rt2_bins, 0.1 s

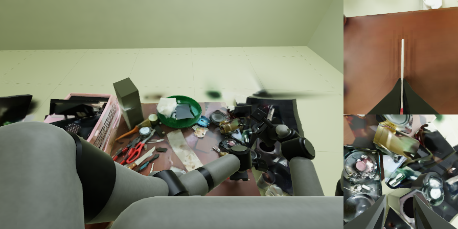R 513 -309 150, 64 14 -76, 60 -70 38, 33. L 364 -214 18, -13 -24 -96, -99 10 11, 2. Base. Camera 64 58 725, 69 0 -72, 0 -100 0

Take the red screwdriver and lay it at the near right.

0 128 128 128 128 128 128 158 128 128 128 128 128 128 255 128 128 128
